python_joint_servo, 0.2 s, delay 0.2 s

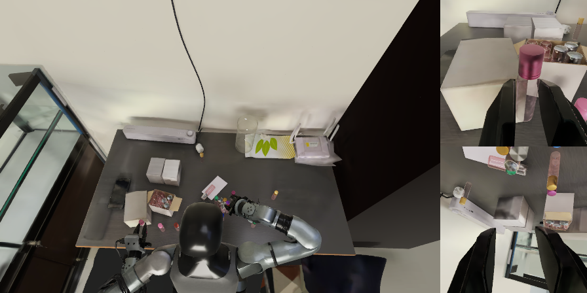R joints -89 -95 58 -51 -82 -42 10, 232 -61 201, 47 52 -72, -85 48 -21, 32. L joints 54 58 -10 -10 -46 -64 6, 136 288 112, 99 4 -13, 4 -100 0, 18. Camera -114 -42 1103, 56 3 -83, 7 -100 1
right.servo_j([-1.556, -1.652, 1.018, -0.885, -1.426, -0.730, 0.178])
right.gripper.move(0.032)
left.servo_j([0.950, 1.015, -0.183, -0.176, -0.806, -1.117, 0.112])
left.gripper.move(0.018)

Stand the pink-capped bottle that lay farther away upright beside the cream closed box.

left.servo_j([0.807, 0.941, -0.252, -0.030, -0.815, -1.100, 0.044])
left.gripper.move(0.005)
